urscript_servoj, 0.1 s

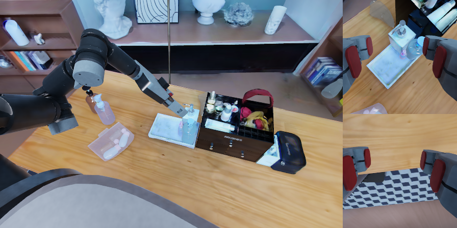R joints -35 72 -116 116 70 -147 -112, 335 -435 281, -2 -1 -100, -5 -100 1, 105. L joints -127 -69 138 -123 -33 95 -30, 515 234 244, 44 -33 -83, -59 -81 0, 106. Torso joints 118. Base. Head 27 52. Camera 73 36 790, 55 28 -79, 45 -89 -1
servoj([-0.6103, 1.2492, -2.0175, 2.0225, 1.2230, -2.5706, -1.9536]) # right
rq_move(2) # right
servoj([-2.2227, -1.1993, 2.4074, -2.1457, -0.5833, 1.6609, -0.5191]) # left
rq_move(0) # left
set_torso([0.118])
set_base([0.000, 0.000, 0.0000])
set_head([0.4657, 0.9012])

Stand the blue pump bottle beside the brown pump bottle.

servoj([-2.2427, -1.2038, 2.5281, -2.1523, -0.5526, 1.6347, -0.5916]) # left
set_base([0.000, 0.000, 0.0006])
set_head([0.4638, 0.9003])
